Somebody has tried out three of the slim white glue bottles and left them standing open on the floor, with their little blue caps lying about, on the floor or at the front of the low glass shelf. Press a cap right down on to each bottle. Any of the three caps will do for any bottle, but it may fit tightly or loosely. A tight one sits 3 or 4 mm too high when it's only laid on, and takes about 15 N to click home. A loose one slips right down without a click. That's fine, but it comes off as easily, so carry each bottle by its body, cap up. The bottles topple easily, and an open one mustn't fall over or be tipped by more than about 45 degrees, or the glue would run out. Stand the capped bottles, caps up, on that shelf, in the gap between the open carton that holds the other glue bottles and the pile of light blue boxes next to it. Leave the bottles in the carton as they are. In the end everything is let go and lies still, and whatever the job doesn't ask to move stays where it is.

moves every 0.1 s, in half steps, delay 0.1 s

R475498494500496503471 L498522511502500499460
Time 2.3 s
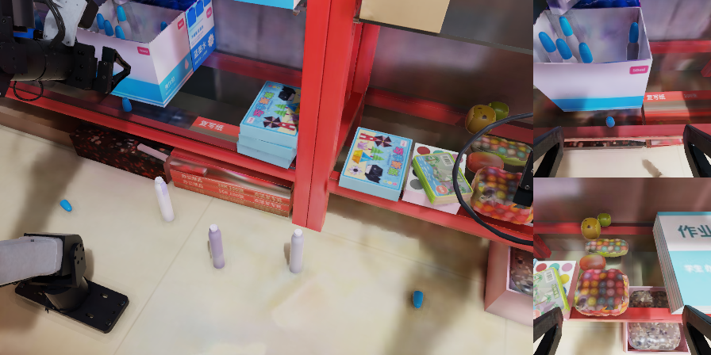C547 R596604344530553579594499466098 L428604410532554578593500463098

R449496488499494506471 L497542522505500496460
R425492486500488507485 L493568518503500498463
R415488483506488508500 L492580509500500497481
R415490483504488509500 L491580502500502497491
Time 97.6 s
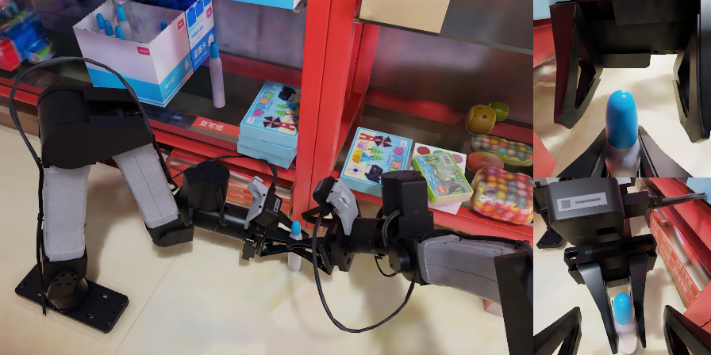C547 R511652357414538534539505592068 L514659357596517478478501403021

R530458487519496498500 L464466515499490506490
R523462490522494499500 L448448527502484499490
R518468494519494498500 L445434533502482493490
R513470498519496498500 L443426537506478485490
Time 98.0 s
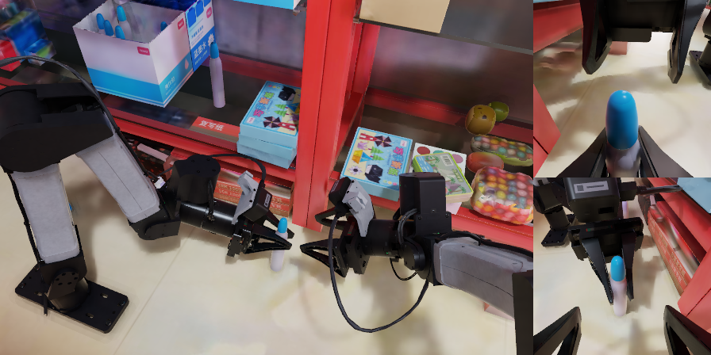C547 R516650354414538535540506592068 L507659358595525482483495402021

R509468498519496498500 L439430538508476484490
R507468500519496498500 L432444536505474486490
R500460490518498504500 L430450537503472488490
R491450482519500508500 L430452540505468486490
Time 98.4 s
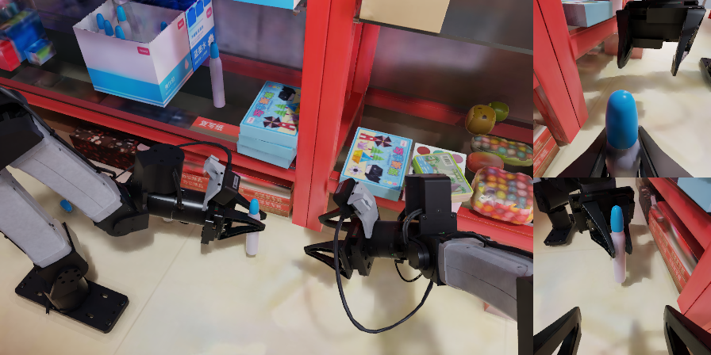C547 R517649354414538534539505592068 L495652364597522495495496400021

R488448474516500511500 L436456538506470488490
R476474455505500516500 L442446543506466488490
R462494439500500523500 L445434546507464490490
R471504447493500518500 L465438536509474488490
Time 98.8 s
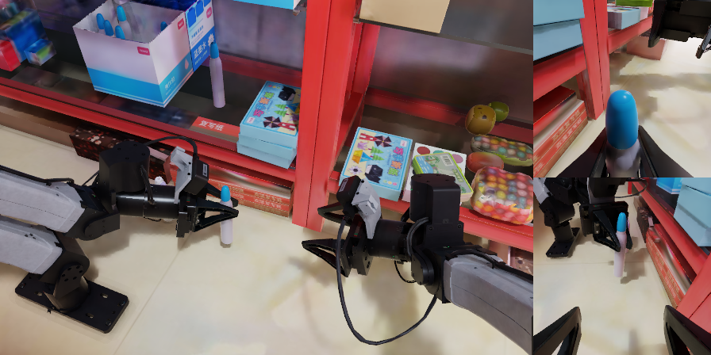C547 R515643351412528538539498592068 L483649369597522511512495401021

R469514458485502516500 L473422538510474487490
R460514470491504514500 L474416542507472492490
R465518474488504511500 L480406543512474489490
R460536500483508500500 L483368550521472482490
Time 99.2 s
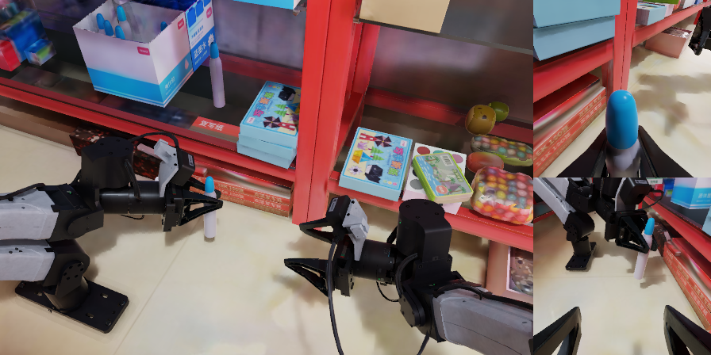C547 R508643343408518534535503594068 L477646373594525523526493404021

R450536527488510494500 L477372550516470485490
R440538540492512489500 L471372552514466489490
R439526555502512486500 L471366559518464487490
R441520564508512484500 L469368563518464487490
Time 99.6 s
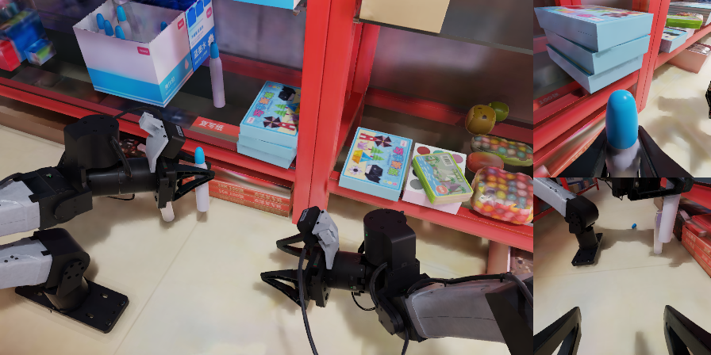C547 R498652343408525530534514593068 L473635380590524536539495408021

R441524569511512482500 L468374564516462488490
R463510550513510488500 L476400545514472489490
R463514548515508486500 L479410546513474490490
R455522546517506482500 L477416552511472492490
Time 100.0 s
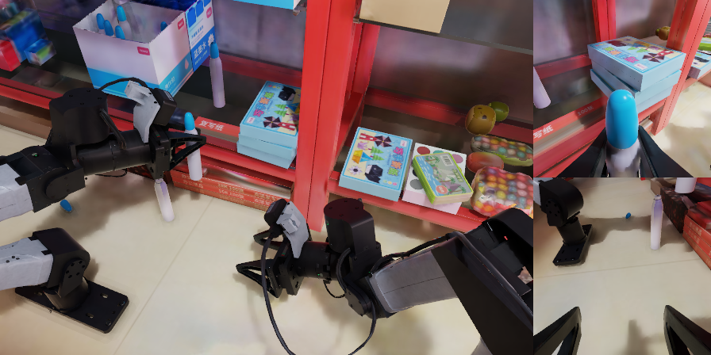C547 R489658350411532531537513592068 L469624388583522551552498415021

R441532551517504480500 L474406562511468492490
R463520540518504484500 L480414543513476490490
R463520540518504484500 L481418544513476490490
R454526542517502482500 L478418551513476490490
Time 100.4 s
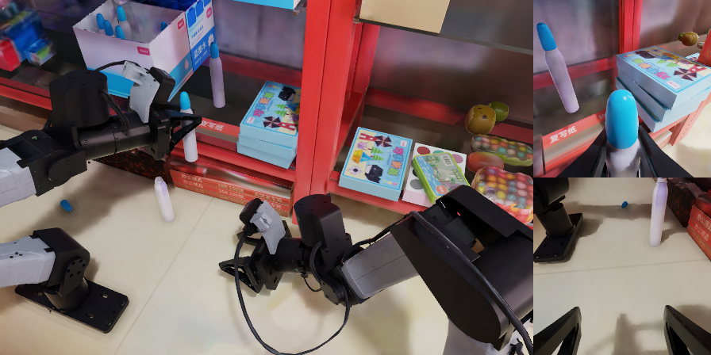C547 R481664355413539532538509592068 L467620395576523560562498422021

R440536547517500480500 L477414562513472490490
R460522537518502484500 L482418543514478489490
R458516541520502487500 L482418546516478491490
R449516545520502490500 L479418558516474491490
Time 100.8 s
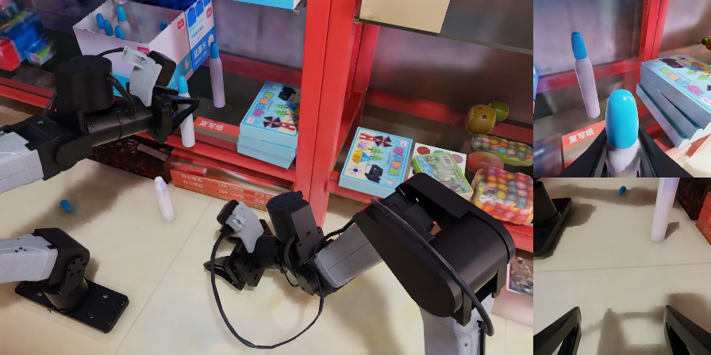C547 R474671359416545531537505593068 L465617403569525568571498429021

R437524552519500488500 L475414574517470490490
R441504559518502497500 L476426578517470490490
R444474569519504506500 L477438580516470491490
R449456573520504513500 L479444576514470492490
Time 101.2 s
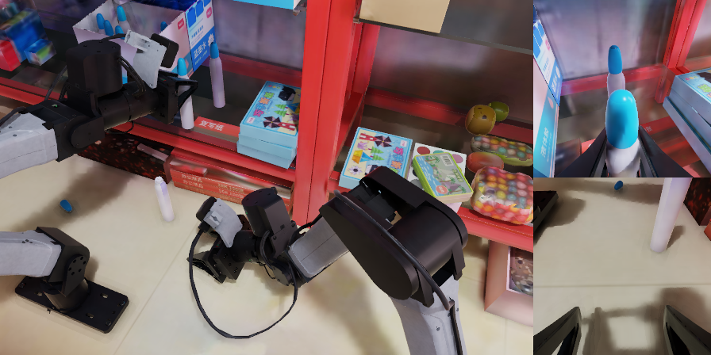C547 R464675366417546532537500593068 L463616415559525576579499439021

R461438572517504520500 L483448560516476491490
R477432562511504522500 L488452544516482491490
R487432552507504522500 L491456532516488491490
R492442543507504520500 L492458523513490490490
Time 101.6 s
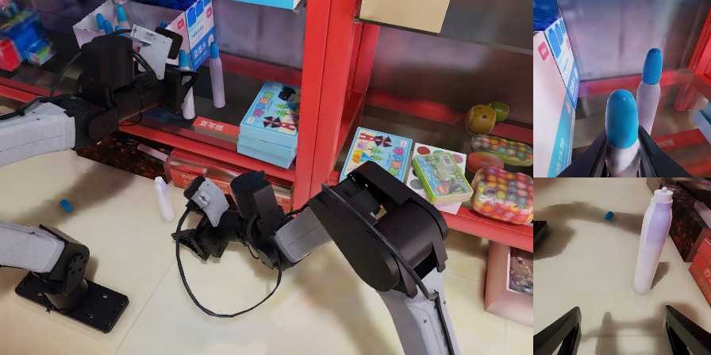C547 R458669374414537535537498593068 L462618423552524582584500447021

R493454538506502518500 L491470514511492492490
R491464534504500515500 L493480508510494493490
R492468533505500514500 L492492503509496496490
R496472528506502511500 L492494503508496497490
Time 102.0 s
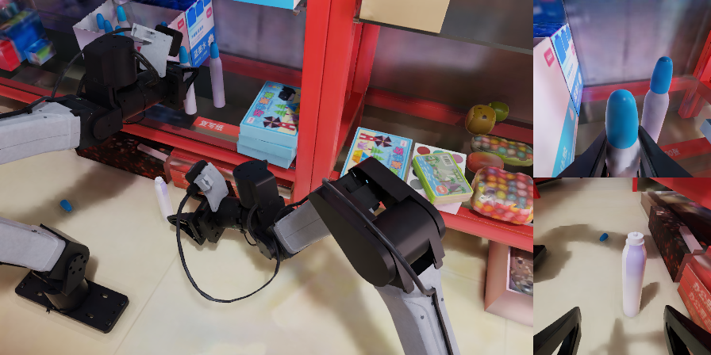C547 R456663380411527536538501593068 L462618426551521584586499448021

R497478520505502506500 L494494502505496496490
R498484517505502504500 L494500502
R498484517507502502500 L493506500
R498486517507502502500 L493512500500496500490
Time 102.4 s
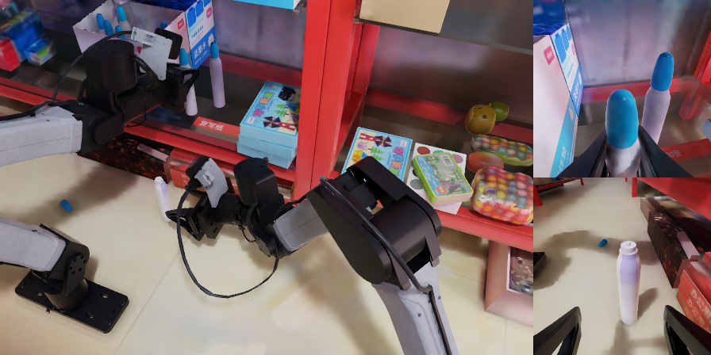C547 R455662381410525536538503593068 L462618426551518584586499449021

R498486517507502502500 L493518500
R498486517507502502500 L493520500497496502490
R499484516510502503500 L493520500495496504490
R499482516510502503500 L493520500495496504490
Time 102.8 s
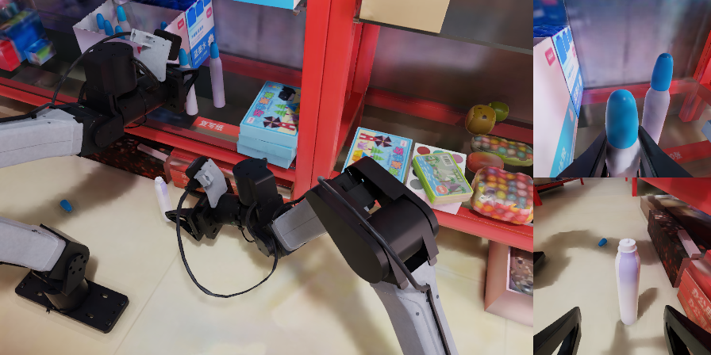C547 R455663382410525536538503593068 L462618426551517584586499448021

R501482514508502501500 L493518500495496504490
R501482514508502501500 L493518500495496504490
R501482514508502501500 L493518500495496504490
R501482514508502501500 L493518500495496504490
R501482514508502501500 L493518500495496504490
R501482514508502501500 L493518500495496504490
